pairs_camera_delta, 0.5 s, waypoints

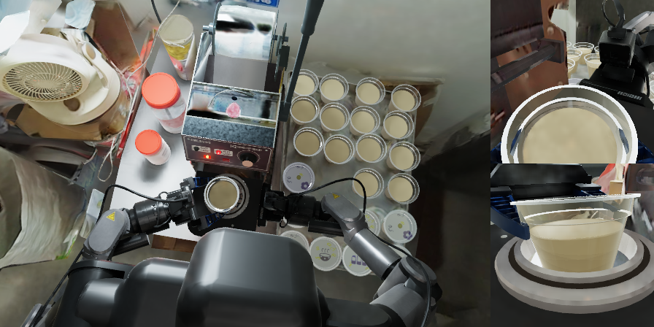R -33 106 1002, -98 -11 15, 15 -96 23, 11. L -61 85 941, 93 -28 22, 33 92 -23, 80. Camera 1128, 0 -23 -97

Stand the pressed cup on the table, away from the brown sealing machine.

R: position x=+2 y=+0 z=+1 rotation rx=+0.1 ry=+0.3 rz=+0.1 grip=-1 | L: position x=+7 y=-11 z=-55 rotation rx=-2.0 ry=-6.3 rz=+1.3 grip=-11
